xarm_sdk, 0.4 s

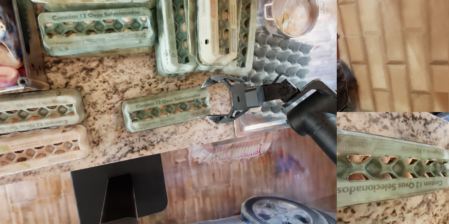R 273 -343 52, -4 71 -71, 100 5 0, 91. L 488 322 287, 92 -30 -25, -31 -95 -1, 95. Camera 307 -89 694, -7 -22 -97, -14 -96 23
right.set_servo_cartesian([273.2, -342.6, 51.5, -179.7, -45.2, 92.7])
right.set_gripper_position(814)
left.set_servo_cartesian([487.5, 322.0, 287.1, -177.2, -75.2, -20.7])
left.set_gripper_position(850)

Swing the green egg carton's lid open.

right.set_servo_cartesian([250.5, -342.1, 53.0, -177.8, -45.3, 86.2])
right.set_gripper_position(715)
